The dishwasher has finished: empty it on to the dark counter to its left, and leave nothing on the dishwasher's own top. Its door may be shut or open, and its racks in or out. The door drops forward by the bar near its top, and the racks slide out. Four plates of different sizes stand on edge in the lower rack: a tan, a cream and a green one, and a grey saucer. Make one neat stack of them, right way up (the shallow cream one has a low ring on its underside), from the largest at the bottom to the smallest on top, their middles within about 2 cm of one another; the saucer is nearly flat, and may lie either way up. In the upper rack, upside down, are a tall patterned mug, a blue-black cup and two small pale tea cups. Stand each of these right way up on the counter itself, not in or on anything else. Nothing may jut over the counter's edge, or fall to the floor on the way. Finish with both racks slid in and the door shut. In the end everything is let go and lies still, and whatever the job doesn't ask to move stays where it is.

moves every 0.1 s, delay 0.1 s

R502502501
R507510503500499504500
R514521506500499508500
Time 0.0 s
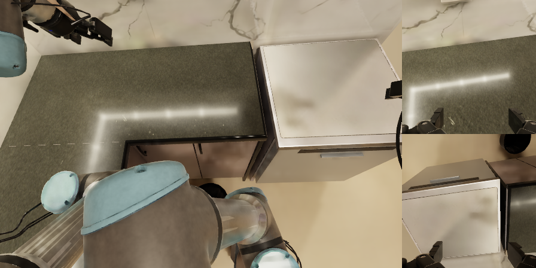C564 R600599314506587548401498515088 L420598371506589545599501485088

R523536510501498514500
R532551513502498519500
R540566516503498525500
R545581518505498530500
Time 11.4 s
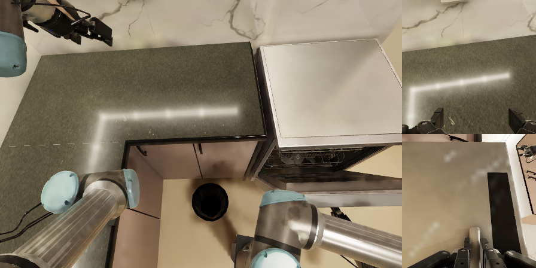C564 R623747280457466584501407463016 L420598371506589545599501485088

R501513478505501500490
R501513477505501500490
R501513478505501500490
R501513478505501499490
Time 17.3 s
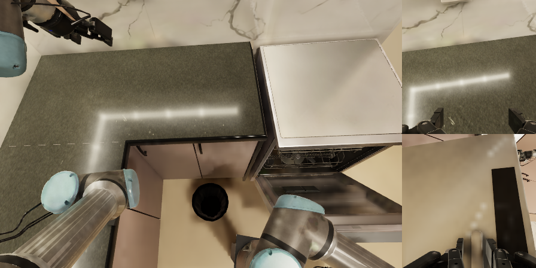C564 R621767253466463586500408461034 L420598371506589545599501485088

R494507483480510502500
R494506482481509501500
R493505481482509501500
R493505480482509501500
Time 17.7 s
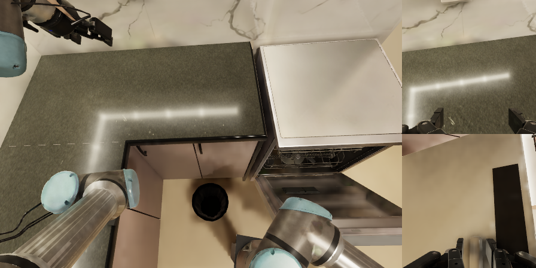C564 R619769249474478594500403477034 L420598371506589545599501485088

R492505479482509501500
R492505478482509500500
R491505478482509500500
R491505477482508500500
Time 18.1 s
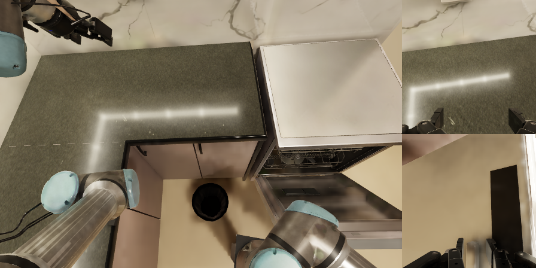C564 R617770245481492598500400492034 L420598371506589545599501485088

R491506477482508500500
R493504481485507500500
R493505481486507499500
R493505481486507499500
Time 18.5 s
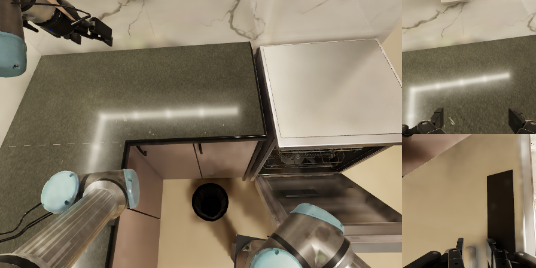C564 R615772240487506599500400506034 L420598371506589545599501485088

R492506479485507498500
R494505482487506499500
R494505481486506498500
R494506480486507498500
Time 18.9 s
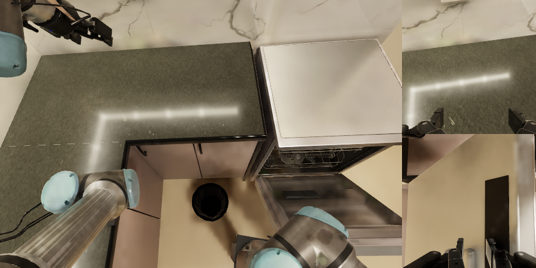C564 R613773236493517598500402517034 L420598371506589545599501485088

R493507479485507498500
R494506481487506498500
R494507480486506498500
R494507479486506498500
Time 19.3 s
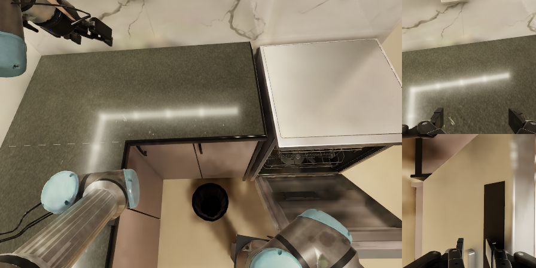C564 R611775231499530595500405530034 L420598371506589545599501485088

R494508478485507497500
R495507480487506497500
R496509480486507497500
R496511480486507497500
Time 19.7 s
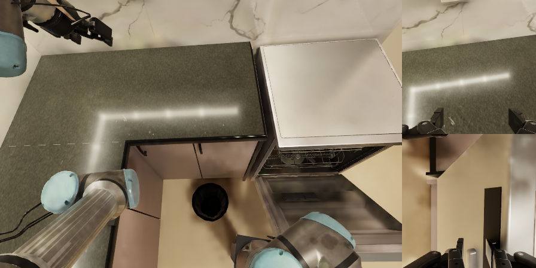C564 R609778226505541591499409541034 L420598371506589545599501485088

R496512479484507496500
R497511483487506497500
R498511482486506496500
R498512482486506496500
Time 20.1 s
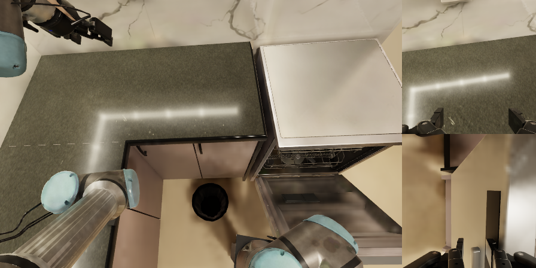C564 R609780222510550586500414550034 L420598371506589545599501485088

R498514481485506496500
R499512484487505497500
R499514486491504498500
R499515487495503499500
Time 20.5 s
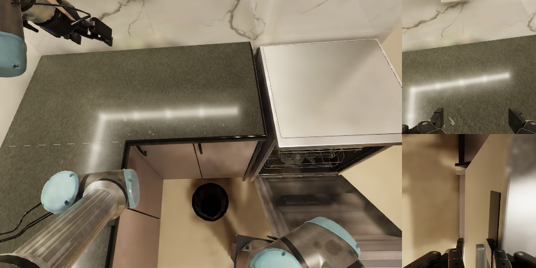C564 R608784218516560578499421561034 L420598371506589545599501485088

R499517487497502499500
R499518487
R500519486
R500520486
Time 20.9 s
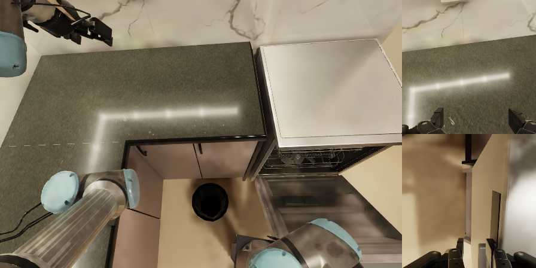C564 R608788215517562576500422563034 L420598371506589545599501485088

R500520486
R500519487
R500519487
R500519488
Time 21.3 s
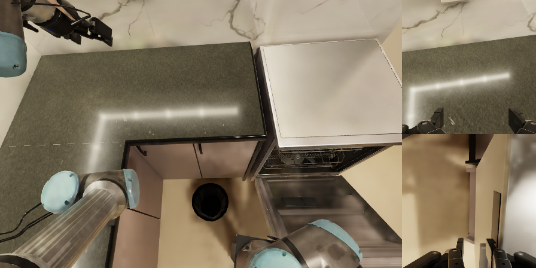C564 R608792212518562576500423563034 L420598371506589545599501485088

R500520488
R500520488
R500521488
R500521487
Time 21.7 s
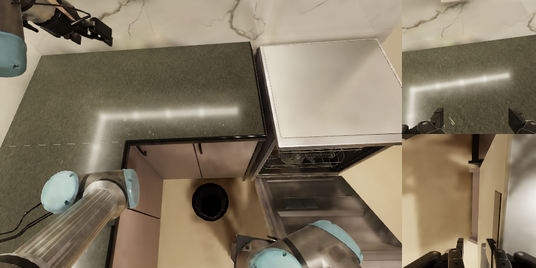C564 R608797209518562576500423563034 L420598371506589545599501485088

R500521487
R500520488
R500520488
R500521488
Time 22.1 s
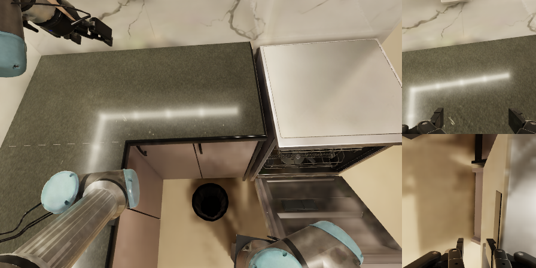C564 R608803205518562576500423563034 L420598371506589545599501485088

R500521489
R500521489
R500522489
R500522489
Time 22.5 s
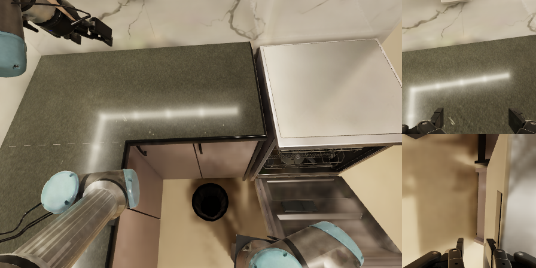C564 R608808202517562576500423563034 L420598371506589545599501485088

R500522489
R500521489
R500521490
R500521490
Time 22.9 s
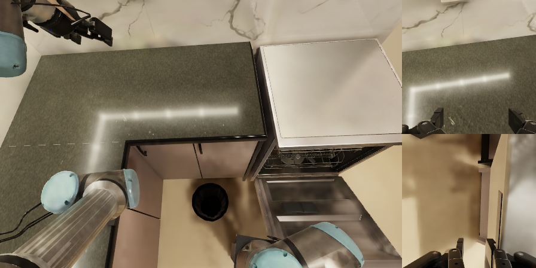C564 R608813200517562576500423563034 L420598371506589545599501485088

R500522490
R500522490
R500522491
R500522491
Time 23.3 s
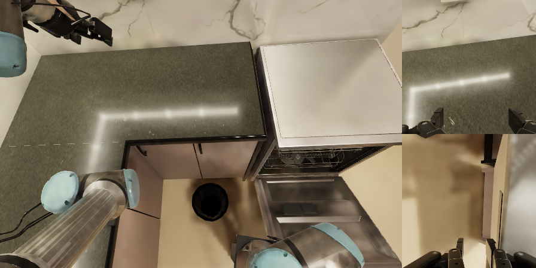C564 R608818198517562576500423563034 L420598371506589545599501485088

R500523491
R500522491
R500522491
R500522492
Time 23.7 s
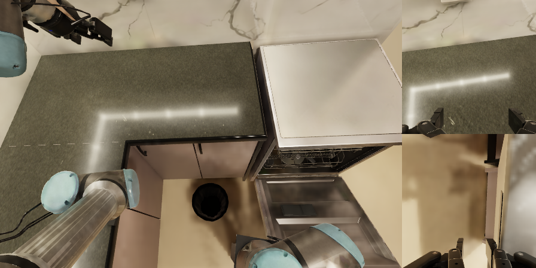C564 R608824195517562576500423563034 L420598371506589545599501485088

R500523492
R500523492
R500523492
R500523493
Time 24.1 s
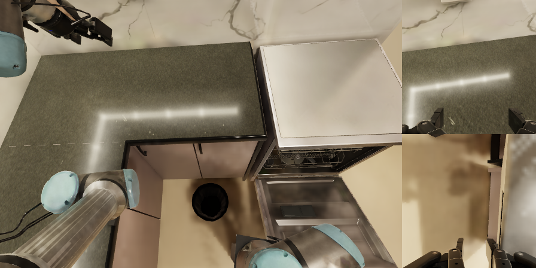C564 R608830193517562576500423563034 L420598371506589545599501485088

R500523493
R499522493
R499522493
R499523494
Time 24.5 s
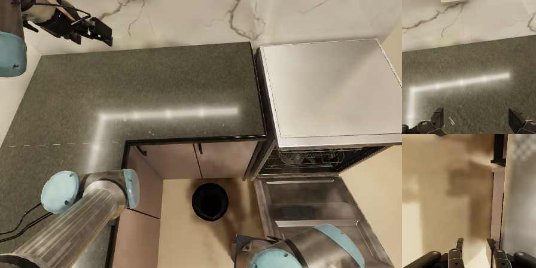C564 R608835191518562576500423563034 L420598371506589545599501485088

R499523494
R500523494
R500524495
R500524495
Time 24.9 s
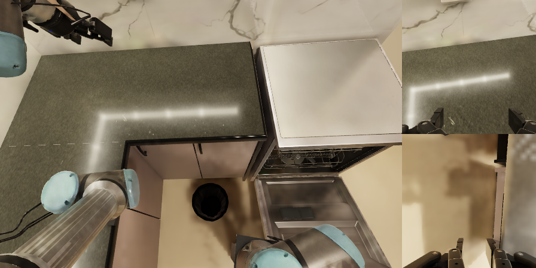C564 R608840190518562576500423563034 L420598371506589545599501485088

R500524495
R500523495
R499523496
R499523496
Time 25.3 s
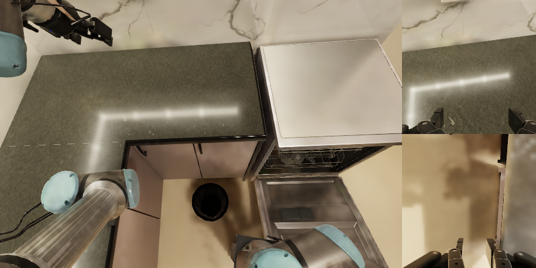C564 R608847188517562576500423563034 L420598371506589545599501485088

R499523496
R499523496
R499524496
R500524497
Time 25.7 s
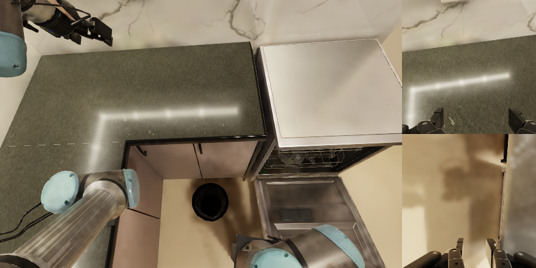C564 R608852187518562576500423563034 L420598371506589545599501485088

R500524497
R500523497
R500523497
R500523498
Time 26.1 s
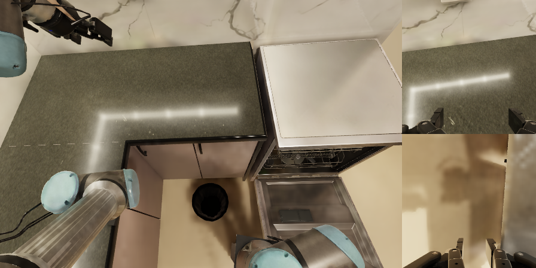C564 R608858186517562576500423563034 L420598371506589545599501485088

R499524498
R499524498
R499524498
R499524498
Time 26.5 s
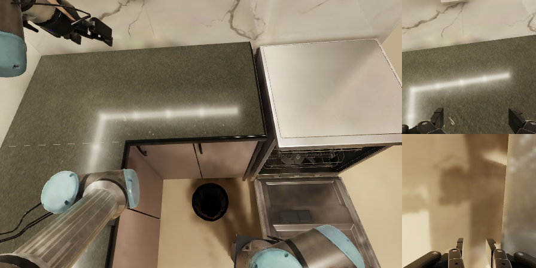C564 R608863186518562576500423563034 L420598371506589545599501485088

R499524498
R499523499
R499523499
R500524500
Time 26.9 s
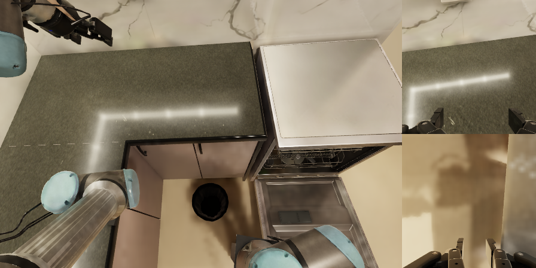C564 R608870185518562576500423563034 L420598371506589545599501485088

R500524500
R500524500
R500524500
R500524500
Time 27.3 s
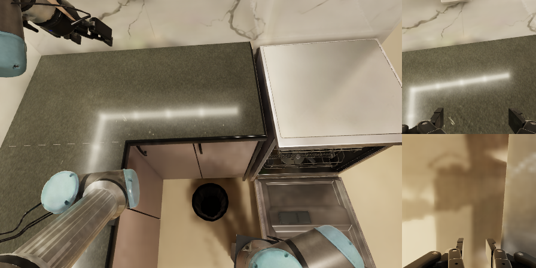C564 R608875185518562576500423563034 L420598371506589545599501485088

R499524500
R499523501
R499523501
R499524501
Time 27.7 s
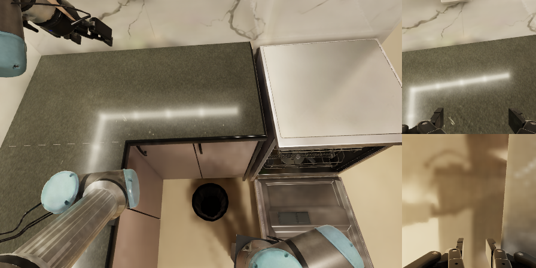C564 R608881185518562576500423563034 L420598371506589545599501485088

R499524502
R499524502
R499524502
R500524502
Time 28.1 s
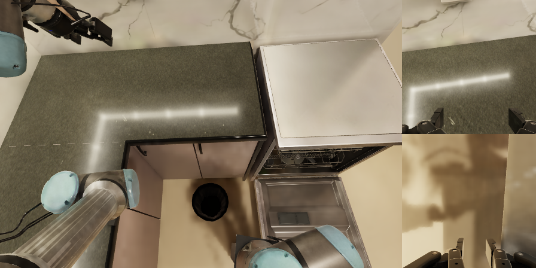C564 R608888185518562576500423564034 L420598371506589545599501485088

R500524503
R500523503
R500520498
R500516494
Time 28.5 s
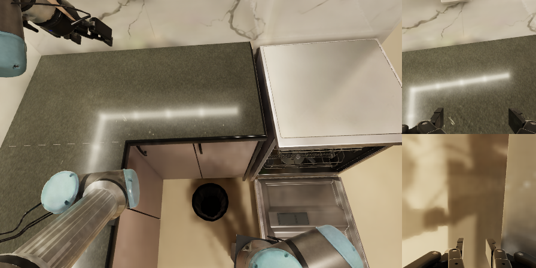C564 R608893185518562576500423563034 L420598371506589545599501485088

R499510491
R499504487
R498498484
R498493482
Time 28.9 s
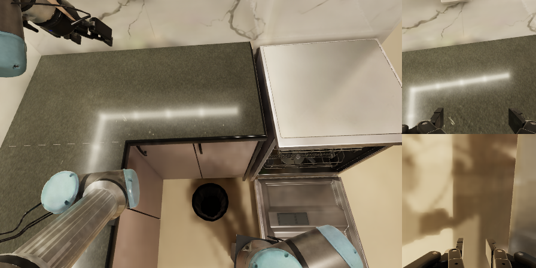C564 R608896184518562576500422563034 L420598371506589545599501485088

R497490481
R498487477
R498486475
R498487478
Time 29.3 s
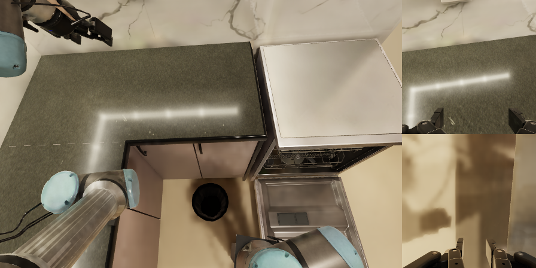C564 R607893180517562577500422563034 L420598371506589545599501485088

R498486480
R498484483
R499481486
R499479489
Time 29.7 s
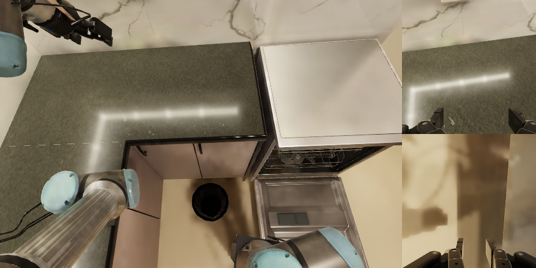C564 R606891176517562577500422563034 L420598371506589545599501485088

R500477492
R500475494
R500474495
R500474495
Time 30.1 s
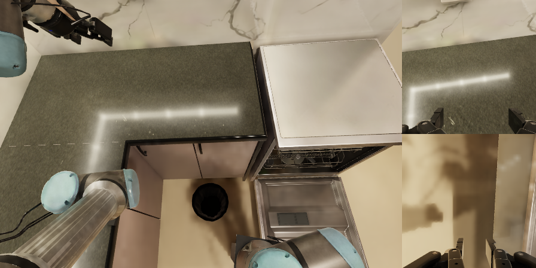C564 R606885175517562577500422563034 L420598371506589545599501485088

R501474495
R501474495
R501474495
R501474496
